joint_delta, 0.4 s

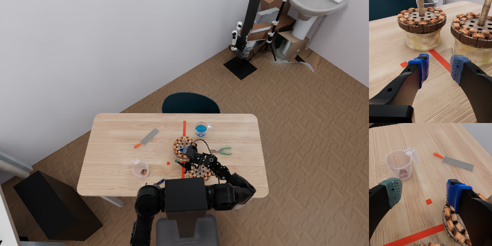R joints 19 42 -39 112 38 21 -20, 259 21 251, 39 83 -41, 91 -42 2, 55. L joints 33 -15 -2 80 17 -28 -51, 154 109 124, 79 -60 -14, -61 -79 -4, 27. Camera -161 -8 1370, 48 -1 -88, -6 -100 -2

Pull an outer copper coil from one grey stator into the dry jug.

R357667593607546409538499 L402404562598435368723499
